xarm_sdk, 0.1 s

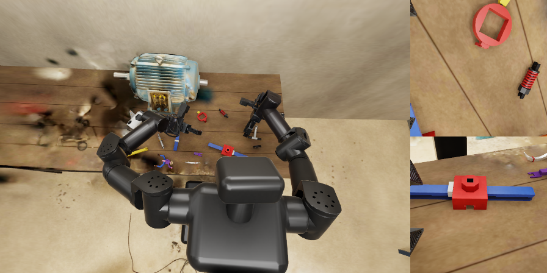R 407 -138 116, -58 29 -76, 75 -19 -64, 49. L 412 171 95, 17 -53 -83, -46 -79 41, 103. Camera 50 92 1179, 29 2 -96, 8 -100 0
right.set_servo_cartesian([407.3, -137.8, 115.9, -140.3, -6.2, 70.9])
right.set_gripper_position(408)
left.set_servo_cartesian([411.6, 171.2, 94.9, 153.4, -22.0, -19.4])
left.set_gripper_position(850)

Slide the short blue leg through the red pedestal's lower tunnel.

right.set_servo_cartesian([407.3, -137.8, 116.0, -140.3, -6.1, 70.9])
right.set_gripper_position(412)
left.set_servo_cartesian([394.6, 208.4, 84.7, 159.4, -16.1, -16.4])
